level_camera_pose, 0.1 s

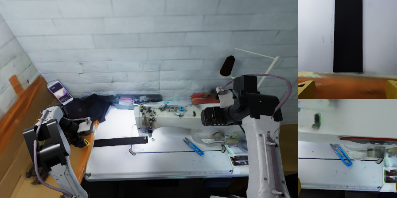R 269 511 371, -3 88 48, 100 0 6, 94. L -333 750 425, 51 86 2, 9 -3 -100, 68. Camera 821, -1 73 68, 100 1 0
R567628343497588548600500506094 L417687356551586502509497400068

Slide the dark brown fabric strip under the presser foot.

L418688357553585503509498400069
